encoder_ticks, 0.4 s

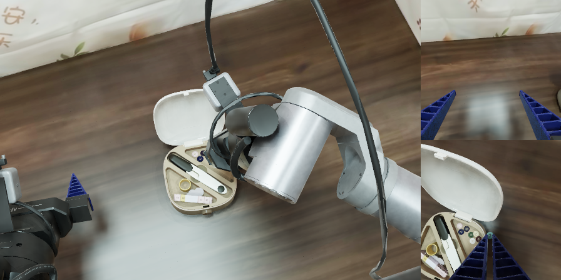R joints -35 -23 34 -100 -19 83 -57, 435 -89 67, 46 12 -88, 25 -97 0, 10. L joints 4 8 0 -120 14 53 95, 439 218 115, 81 -13 -57, -14 -99 2, 103. Camera 153 38 881, 34 -11 -94, -31 -95 0
1654,1786,2440,906,1829,2989,1397,10,2090,2145,2052,686,2209,2650,3131,103

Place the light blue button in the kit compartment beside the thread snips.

1646,1826,2491,914,1846,2985,1391,5,2090,2145,2052,686,2209,2650,3131,103
